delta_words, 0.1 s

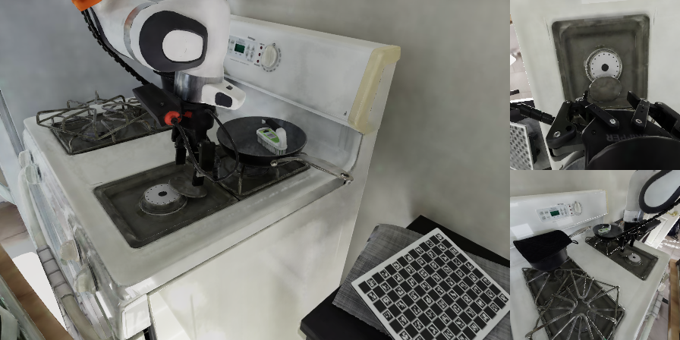R -128 375 579, -16 98 -7, -54 -2 84, 88. Camera 403, 2 53 85, 100 -4 0

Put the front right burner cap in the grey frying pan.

R right 1 down 3 away 2 tipnear 2 cw 2 close 1
